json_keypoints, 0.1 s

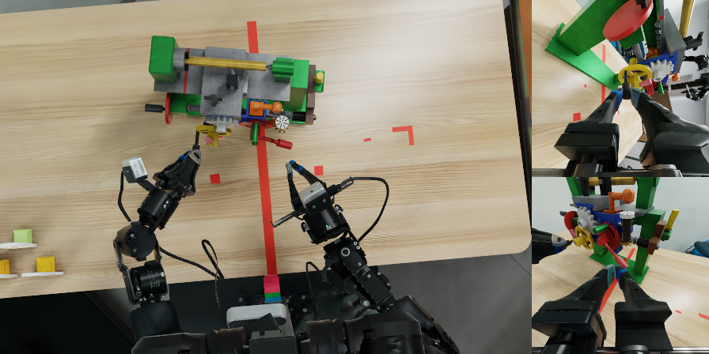R 301 -56 175, 89 41 -20, 41 -91 -1, 0. L 339 121 158, 78 -57 -26, -7 -49 87, 13. Camera 175 0 1470, 8 -1 -100, -9 -100 0
{"right": {"points": [193.7, -104.6, 199.0, 296.7, -46.8, 175.4, 304.9, -65.1, 175.2]}, "left": {"points": [245.4, 189.6, 190.0, 337.5, 113.0, 172.7, 339.7, 129.1, 144.1]}}

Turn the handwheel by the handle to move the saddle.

{"left": {"points": [246.5, 188.3, 195.8, 338.4, 113.5, 174.9, 340.2, 123.1, 157.4]}}
